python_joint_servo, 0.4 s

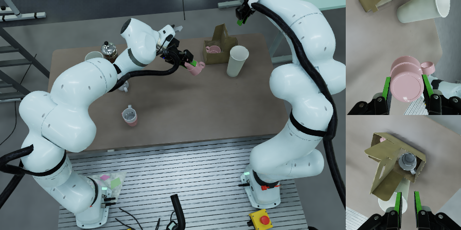R joints -9 20 11 -77 5 92 -25, 642 -372 254, -6 15 -99, 48 -86 -16, 23. L joints -43 13 4 -106 -57 131 23, 477 -114 190, -10 -71 -69, -36 -62 70, 50. Camera -171 10 1131, 40 -2 -92, -10 -99 -2
right.servo_j([-0.166, 0.344, 0.193, -1.337, 0.092, 1.607, -0.437])
right.gripper.move(0.023)
left.servo_j([-0.747, 0.233, 0.075, -1.851, -1.003, 2.287, 0.403])
left.gripper.move(0.050)

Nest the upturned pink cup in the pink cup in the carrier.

right.servo_j([-0.206, 0.195, 0.214, -1.505, 0.273, 1.636, -0.480])
right.gripper.move(0.026)
left.servo_j([-0.692, 0.134, 0.071, -1.954, -1.208, 2.243, 0.463])
left.gripper.move(0.010)
